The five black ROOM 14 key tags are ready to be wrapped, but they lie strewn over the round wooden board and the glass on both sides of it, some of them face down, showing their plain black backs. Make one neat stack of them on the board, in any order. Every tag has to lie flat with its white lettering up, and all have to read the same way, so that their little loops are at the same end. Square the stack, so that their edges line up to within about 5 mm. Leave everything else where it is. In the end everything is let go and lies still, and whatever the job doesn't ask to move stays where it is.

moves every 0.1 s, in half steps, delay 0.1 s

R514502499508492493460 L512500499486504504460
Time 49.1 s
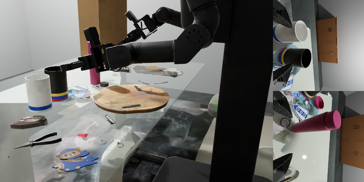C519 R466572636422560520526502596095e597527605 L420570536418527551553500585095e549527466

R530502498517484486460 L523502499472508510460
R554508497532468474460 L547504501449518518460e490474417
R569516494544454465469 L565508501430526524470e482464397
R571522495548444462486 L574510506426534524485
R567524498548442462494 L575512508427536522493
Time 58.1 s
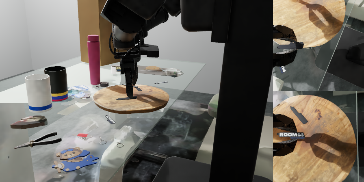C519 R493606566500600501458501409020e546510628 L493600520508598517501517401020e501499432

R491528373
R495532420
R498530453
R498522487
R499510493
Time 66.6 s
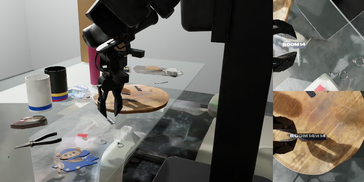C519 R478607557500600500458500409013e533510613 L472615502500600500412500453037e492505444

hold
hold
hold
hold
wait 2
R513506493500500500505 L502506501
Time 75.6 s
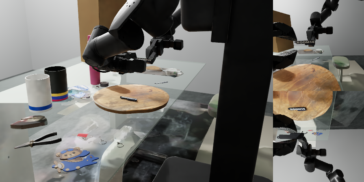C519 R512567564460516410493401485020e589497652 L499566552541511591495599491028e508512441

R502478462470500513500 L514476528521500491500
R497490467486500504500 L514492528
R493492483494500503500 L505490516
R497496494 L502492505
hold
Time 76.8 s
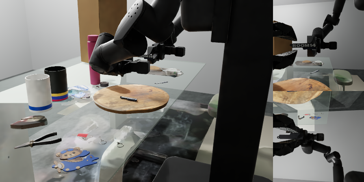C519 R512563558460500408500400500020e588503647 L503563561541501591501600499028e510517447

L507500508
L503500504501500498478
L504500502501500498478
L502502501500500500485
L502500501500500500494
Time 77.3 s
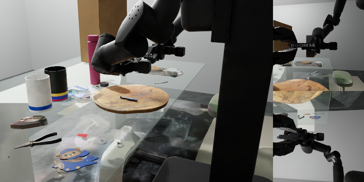C519 R512563558460500408500400500020e588503647 L504563562541500591501600499013e510518448

L502500501500500500494
L502500501500500500494
hold
hold
R500500500500500500514
R500500500500500500514
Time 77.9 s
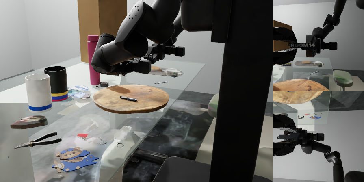C519 R512563558460500408500400500021e588503647 L504563562541500591501600499013e510518448

R500500500500500500511
hold
R507504520504500500506 L490506485495500502490
R516506538506500501506 L480510469488500505490
R527518569528500504500 L463530464464500517490
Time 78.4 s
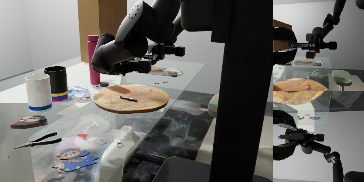C519 R513564561460502408501400498036e590499649 L503564560541504591500600495013e509516446

R533530586547498505500 L454546468445500527490
R537534595554496504500 L450544480440500531490
R537536592554494504500 L455548487440502531490
R538538591553490503500 L456552497440502531490
R537538588553488503500 L457552504441502530490
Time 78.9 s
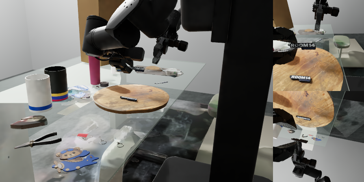C519 R520573581463538415506410457038e596485656 L492578554533557575478582447013e505513444

R532538588553486503500 L464554512442502528490
R531538587553484503500 L463554514441502530490
R531542587552480501500 L467554519442504528490
R530542584550480500500 L469558520443504526490
R526544582548478499500 L472556519448502524490
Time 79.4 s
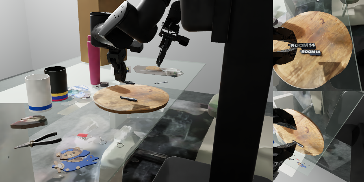C519 R530587605474577442519445419038e599473660 L482596555511597523461525411013e499519463

R528546579548476496500 L477552517452502522490
R523548576548476494500 L484542512470502513490
R521550570547474493500 L493530510488502505490
R518554564544472490500 L490518497
R521560559543472487500 L496506500
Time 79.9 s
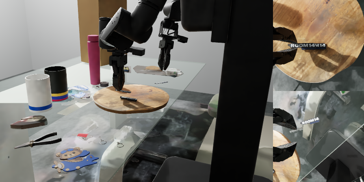C519 R538599626489596474535480409038e597476660 L479605557501600500459500409013e496523480

R512560545538476489500 L496500500
R512560533532478488500
R506550514515488492500
R500540500
R503520504
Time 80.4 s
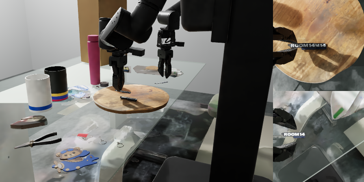C519 R541614637499600500550501413038e590489656 L478606557501600500459500409013e496523481

R504506500 Le491496495
R504502497 Le491496495
R504502497
R504502497
R504500497
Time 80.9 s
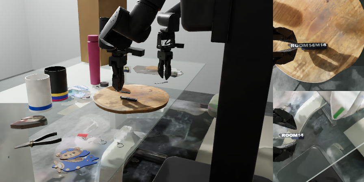C519 R541615637500600500550501413038e589490656 L478606557500600500459500409013e496522480

hold
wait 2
R499508497 L513506493502500501505
R497514496 L527512487
R495516497 L537522481
R495516497 L541526483
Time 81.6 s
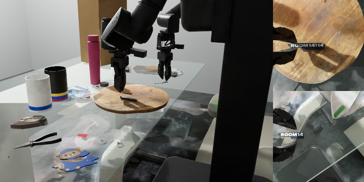C519 R541617636500600500550500413038e589491655 L481607556500600501459501409013e497523478

R496512498 L527522487
R498508499 L513518493
L501510498
L499504497
hold
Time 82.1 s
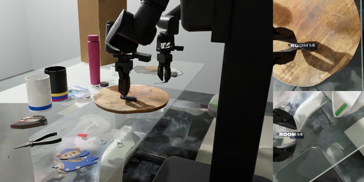C519 R540619636500600500550500413038e588492654 L485611554500600501459501409013e500524476

hold
R500500500500498500490 L501502498499500502518
R500500500500498500490 L501500498499500502518
R497500501500500500478 L503500499498500499514
R497500501500500500482 L502500501498500499506
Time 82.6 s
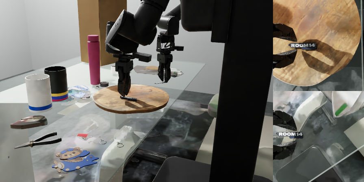C519 R540619636500600500550500414027e588492654 L486611554500600500459500409029e500524476

R499498502500500500487
R502496501500500500494
R501494503501500498495
R501496503501500498495
R496496503502500501505
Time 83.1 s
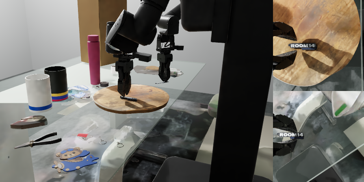C519 R541618636501600500550500414020e588492655 L486611554500600500459500409030e500524477

R497498501
hold
hold
hold
R495484493500506500500 L496480491503500499509
R490468485500512500500 L492460482505500498509
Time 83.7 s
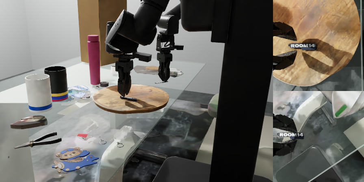C519 R541617635501600501549500413020e588493654 L486610553500600500458500409032e499522473

R472460464499538502500 L469442443510500499507
R462458448499560502500 L456432408514500496500
R448464424499562502500 L442440385512498495500
R447474417499558502500 L441448382512498495500
R441480403496552503500 L445460387510498499500
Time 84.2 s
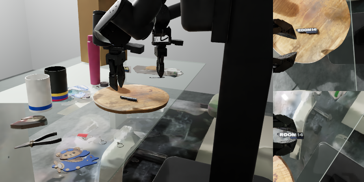C519 R530607621500600502504502400020e587501648 L476595532506599511458513410039e496513453

R443482399496546500500 L449466396507498499500
R438484392496538500500 L468478428
R434486390497534501500 L475486453
R431488383497528501500 L493494480
R431490379496522500500 L495496493
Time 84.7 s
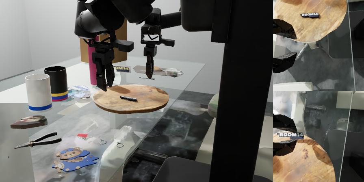C519 R514603596501600502469502405020e579516633 L468590515506599514459515410039e494501439

R425490378497516501500
R422492379497512501500
R422496379497508501500
R421498380e410510431
R427502390499502502500e411498441
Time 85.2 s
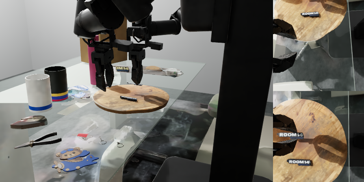C519 R499602570502600500459501409020e565525615 L468590515506599514459515410039e494501438

R432506407
R453514440
R472516462
R488510489e478490504
R495502497e484490512
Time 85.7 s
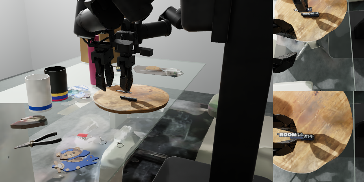C519 R488605551501600499458499409020e551524604 L468590515506599514459516410039e494501438

R494498508
R497500505
hold
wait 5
R512506495
R522510489
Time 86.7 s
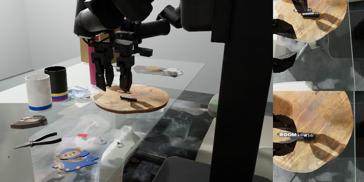C519 R487605552500600500458500409020e549523605 L468590515506599514459516410039e494501438

R532520483
R535526482e511502508
R526522489e502498513
R510516499
R499506502
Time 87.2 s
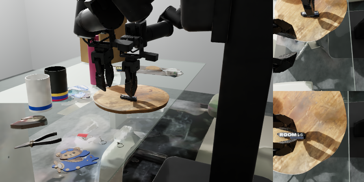C519 R493610549501600500458500409020e551524606 L468590515506599514459516410039e494501438

hold
hold
hold
R499500497501500503519
R498500499501500503519
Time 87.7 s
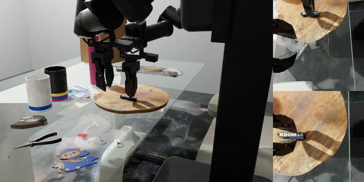C519 R492610549500600500458500409023e551524606 L468590515506599514459516410039e494501438

R504500497500498500515
R503502499500500500506
hold
hold
hold
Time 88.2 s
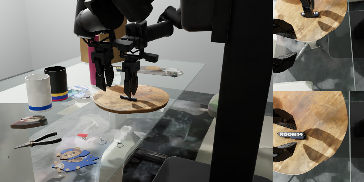C519 R493610549500600500458500409038e553523608 L468590515506599514459516410039e494501438

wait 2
R503472504497500501500
R503446506495500502500
R507418524485500508500
R517400541476500510500e549480599
R517426548485500508500e536476585
R508456540494500506500
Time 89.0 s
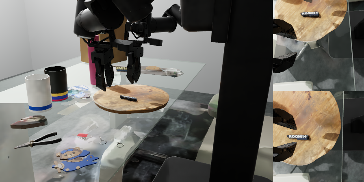C519 R496592555495599487459486410038e559522619 L468590515506599514459516410039e494501438

R502480517
R499494506
hold
hold
hold
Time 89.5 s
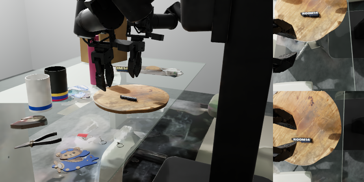C519 R496589557493599486459485410038e561520624 L468590515506599514459516410039e494501438

hold
hold
hold
hold
hold
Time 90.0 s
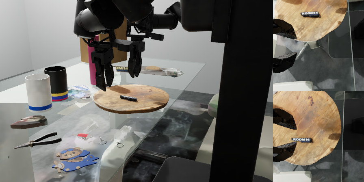C519 R496589557493599486459485410038e561520624 L468590515506599514459516410039e494501438

hold
hold
hold
hold
hold
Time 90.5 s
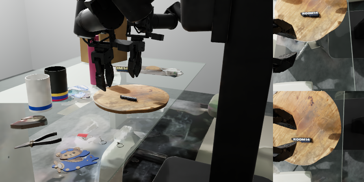C519 R496589557493599486459485410038e561520624 L468590515506599514459516410039e494501438

done
